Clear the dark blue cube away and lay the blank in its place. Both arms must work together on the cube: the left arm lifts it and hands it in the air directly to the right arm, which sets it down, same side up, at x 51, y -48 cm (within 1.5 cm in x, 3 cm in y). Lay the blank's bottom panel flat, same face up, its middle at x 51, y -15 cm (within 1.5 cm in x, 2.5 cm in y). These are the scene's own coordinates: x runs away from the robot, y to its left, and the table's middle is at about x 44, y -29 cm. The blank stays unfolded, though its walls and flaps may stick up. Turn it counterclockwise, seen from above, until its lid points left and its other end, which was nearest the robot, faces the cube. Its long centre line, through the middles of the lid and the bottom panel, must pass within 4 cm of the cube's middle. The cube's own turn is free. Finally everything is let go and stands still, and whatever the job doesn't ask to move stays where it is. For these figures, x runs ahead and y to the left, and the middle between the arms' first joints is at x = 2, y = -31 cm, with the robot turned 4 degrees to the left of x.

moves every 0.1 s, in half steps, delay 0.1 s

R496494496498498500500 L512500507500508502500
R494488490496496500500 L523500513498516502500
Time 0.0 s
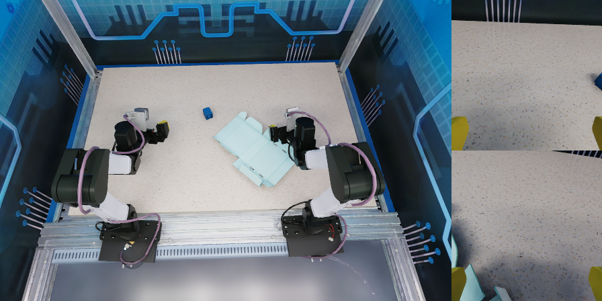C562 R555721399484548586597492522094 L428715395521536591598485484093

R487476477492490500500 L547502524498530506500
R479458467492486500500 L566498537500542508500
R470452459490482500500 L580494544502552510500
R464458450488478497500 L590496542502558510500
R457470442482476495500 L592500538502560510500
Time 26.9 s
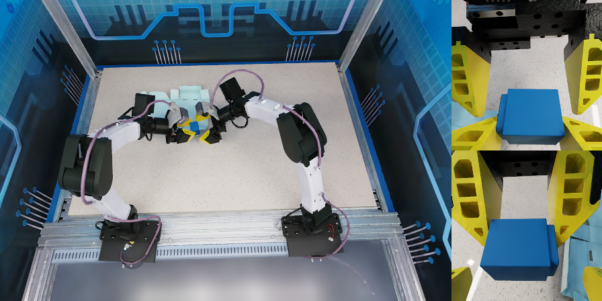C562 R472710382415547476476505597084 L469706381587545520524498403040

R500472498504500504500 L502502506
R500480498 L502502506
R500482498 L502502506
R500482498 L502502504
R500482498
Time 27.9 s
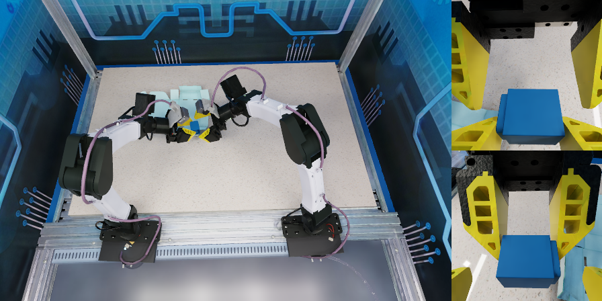C562 R472706382414545477475502597084 L469706382587545521524499403040

R500504500
R500504500
R500504500
R500504500
R500504500
R500504500
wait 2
R500504500500500500460
R500502500500500500460
R500502500500500500460
R500502500500500500460
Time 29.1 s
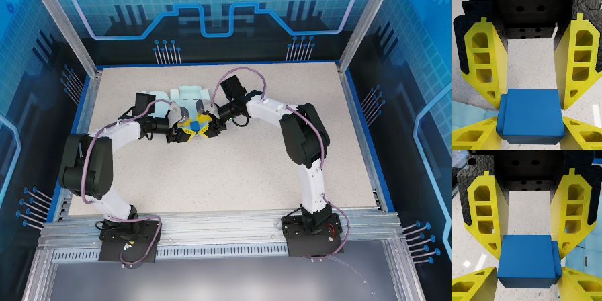C562 R472706382414545477475502597043 L469706382587545521524499403040

R500502498498500500461
R498502498498500500461
R498500498498500500461
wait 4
L500500500500498500525
L500500500500498500525
L500500500500500500523
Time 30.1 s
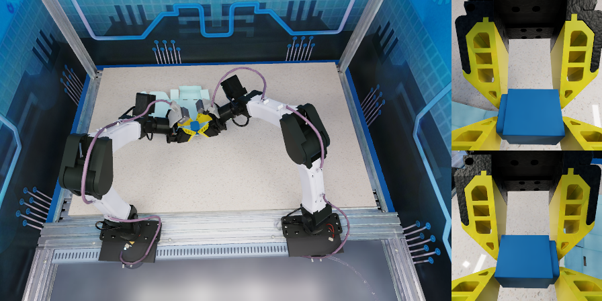C562 R472706382414545477476502597040 L469706382587545521524499403052

hold
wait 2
R522502507 L486500493
R543502514 L474500491
R569504523502506500490 L463500486
R587506528500514498490 L453500480
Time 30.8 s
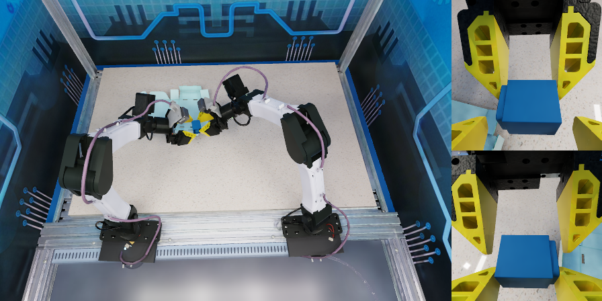C562 R475706384413544478477503597040 L468707383586546522525500403064

R593504524500518498490 L451496476
R561492515504512498490 L469492475498506496500
R555490519506512500490 L473488473500506494500
R559494527508516500490 L473484473500506494500
R573500531506522500490 L465484472500506494500
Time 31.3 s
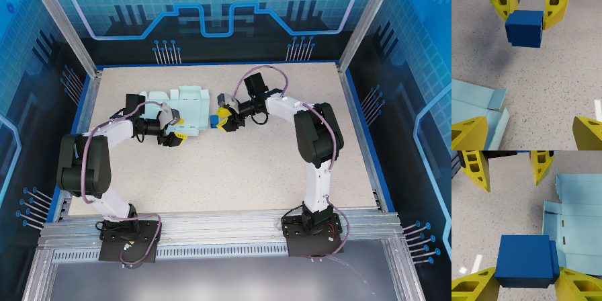C562 R490707390412545488489505599040 L460708382585547523526499403064

R559498531506520500490 L473482473500506494500
R558494539508522500490 L481480473500506494500
R558496541508524500490 L487482473498506494500
R570502545506528498490 L483482475498506494500
R556500539506522498490 L487480479500504492500
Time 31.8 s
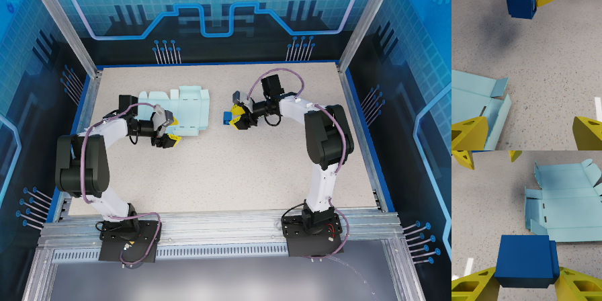C562 R502708395410544500503505600040 L455709381585547523526500403064

R558502545506524496490 L491480480500504492500
R560506545506526496490 L495484478498504492500
R572510549504530496490 L495484478496504492500
R558508543504526496490 L495484480496504492500
R560510547506526494490 L497484480496504494500
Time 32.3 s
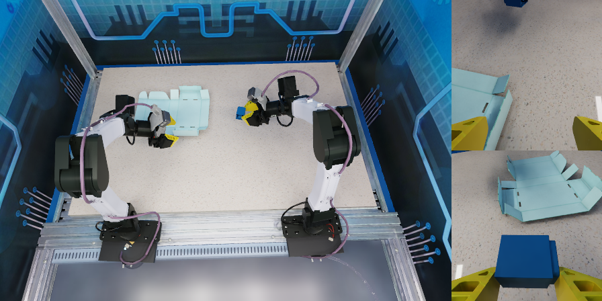C562 R515710402411544514519506598040 L453708380585547523525501403064

R560514547506528494490 L499484482498502494500
R572520551506532494490 L501486482496502492500
R558518545504526494490 L501486484496502492500
R560526549504528494490 L501486484496502492500
R558536549504528494490 L501486484496502492500
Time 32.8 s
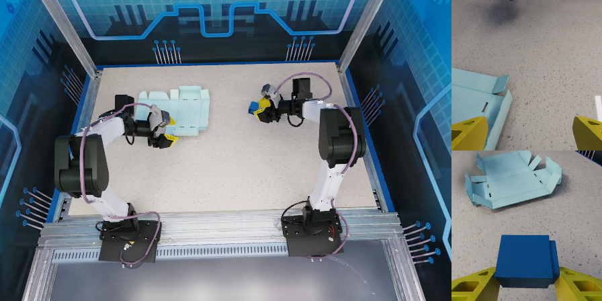C562 R526712409414544527533505594040 L453708380585547522525501403064

R568552553502532494490 L501486484496502492500
R570574553498530494490 L501486484496502492500
R564594551496526494490 L501488484498502494500
R552600542496520494490 L501490486
R537604530498514494490 L500492490
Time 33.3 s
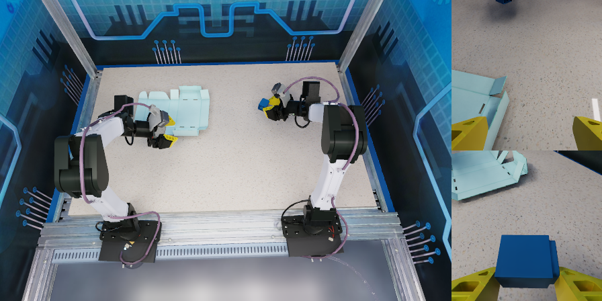C562 R537719417420543541547503588040 L453707379587545521524499403064

R527596523500510494490 L500494492
R519582519500508494490 L498494492
R515574515500506494490 L498496494
R514568511500506494490 L498496494
R514562509500506494490 L500496494
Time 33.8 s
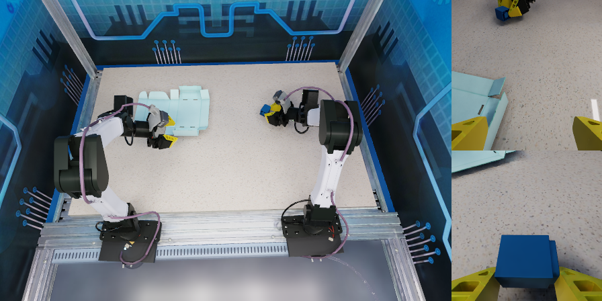C562 R540731419421543543549503587040 L453707379587544521524499403064

R512558507500506494490 L500496494
R512554505498506494490 L500496494
R512546505498506494490 L500496494
R512542505496506494490 L500496494
R510532502496506494490 L500494494
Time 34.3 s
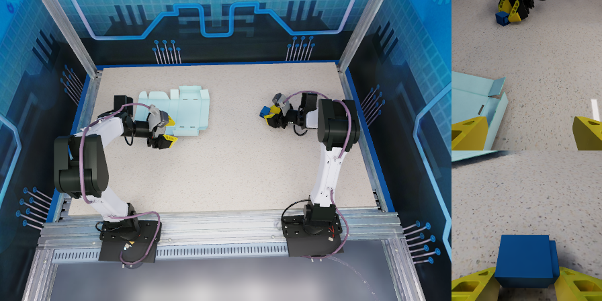C562 R540735420421542544549502587040 L453707379587544521524499403064

R510526500494506494490 L500496494
R510522502494506494490 L500498494
R512516503494506494490 L500502494
R510510502494506494490 L500502494
R510510500494506494490 L500502494
R510508502494506494490 L500502494
R510508502494506494490 L500502494
R510508502494506494490 L500502494
R512510503494506494490 L500504496
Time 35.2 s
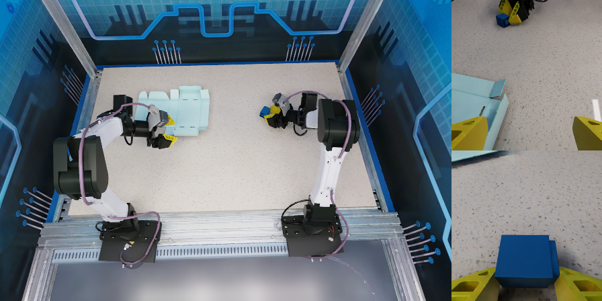C562 R540735420421542544549502587040 L453706379587544521524500403064

R510508502496506494490 L500504496
R510508502496504494490 L500506496
R510508502496504494490 L500506496
R510508502496504494490 L500506496
R510508502496506494490 L500506496
R510508502496506494490 L500506496
R510508502496504496490 L500504496
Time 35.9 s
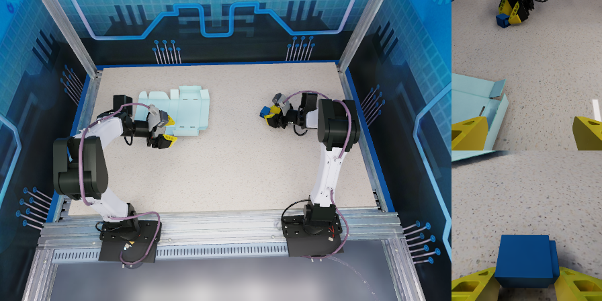C562 R541735420421543544549502587040 L453706378587544521524500403064

R510508502496504496490
R510508502496504496490
R510508504498504496490
R508508504498504496529
R508508504498504496529
R508508502498504496526
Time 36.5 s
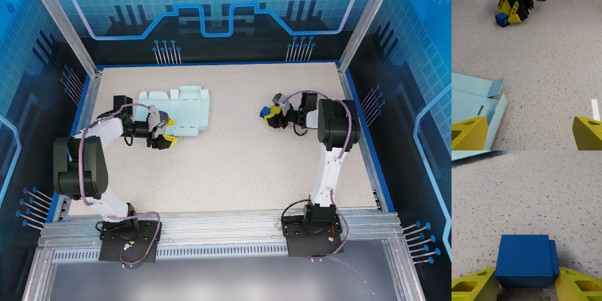C562 R541735420421543544550502587042 L453706378587544521524500403064

R508506504
R506504504
R506504504
R510486500
R514470499
R524440493
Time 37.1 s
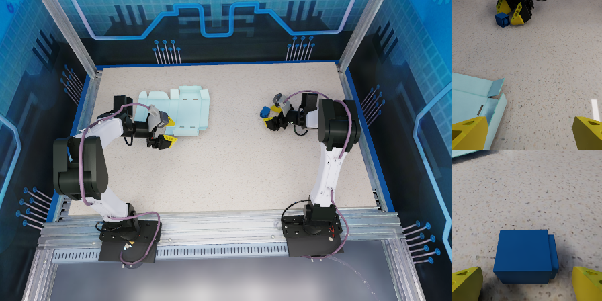C562 R541736420422545544550503586068 L453706378587544521524500403064

R533416487
R539410480
R543418470
R535454470
R525482473498492500500
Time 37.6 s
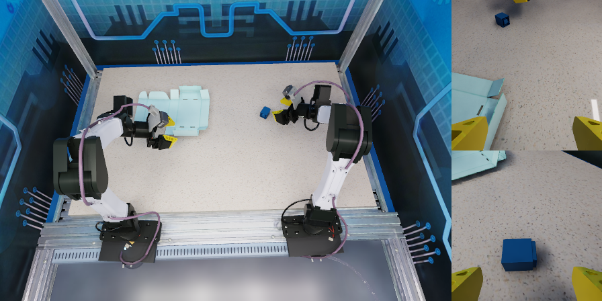C562 R550720418425545548554502584068 L453706378587544521524500403064

R515500479498492500500
R509500482502492502500
R509496486504492502500
R506494490506494502500
R502498490504494502500
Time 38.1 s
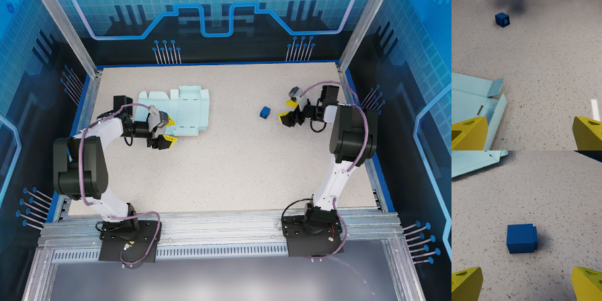C562 R554720414425547546554504584068 L453706378587544521524500403064

R500504490504494502500
R500506490504494502500
R500506490504494502500
R498506490502494502500
R494506490502494502500
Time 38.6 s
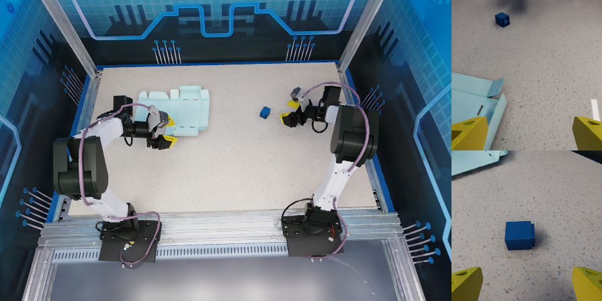C562 R555720414425546547553502584068 L453706378587544521524500403064

R494506490500494502500
R494506490500494502500
R494506492
R494504492
R494504494
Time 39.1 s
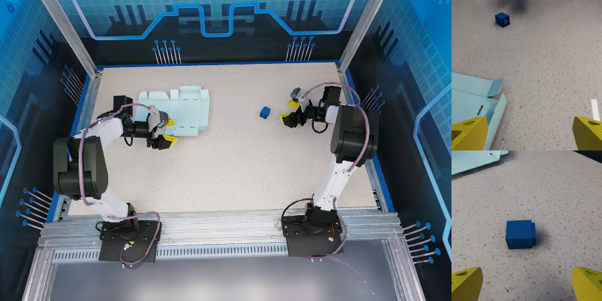C562 R555721414424546546553502585068 L453706378587544521524500403064

R494504494
R494504494
R494504494
R494504494
R494504494
R496504494
R496504496
R498506496
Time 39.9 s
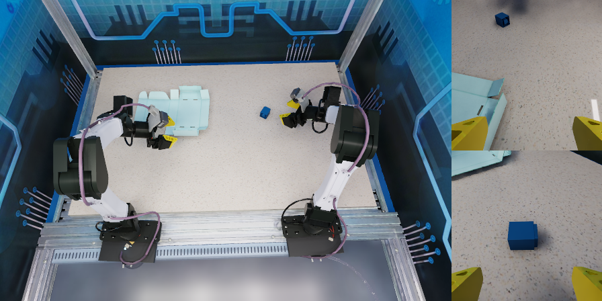C562 R555720413423546545552502586068 L453706378587544521524500403064

R498506498
R498506498
R500506498
R500506498
R500506498
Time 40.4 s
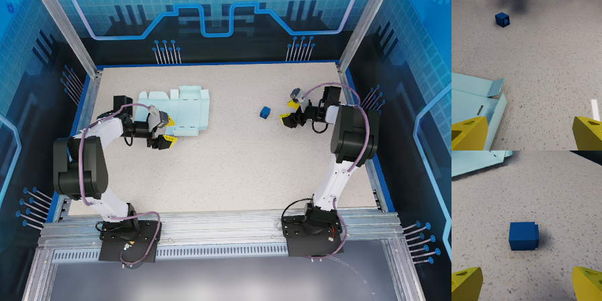C562 R555720413423545545551501586068 L453706378587544521524500403064

R500506498
R500506498
R500506498
R500506498
R500506498
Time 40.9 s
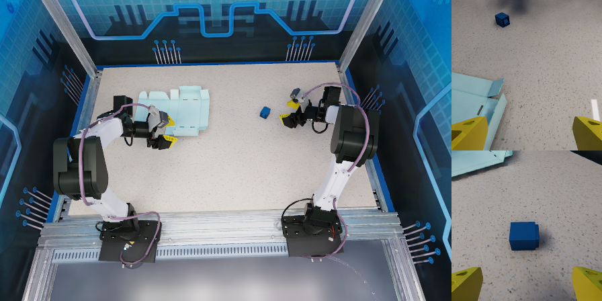C562 R555720413423545545551501586068 L453706378587544521524500403064

R500506498
R500506498
R500506498
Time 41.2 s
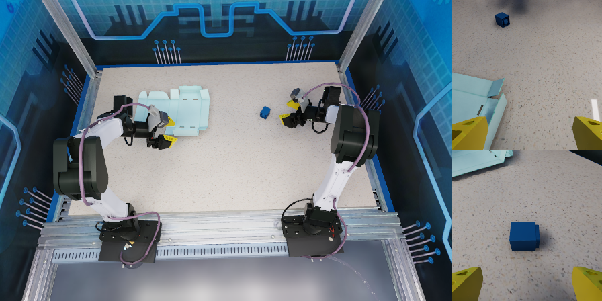C562 R555720413423545545551501586068 L453706378587544521524500403064

done
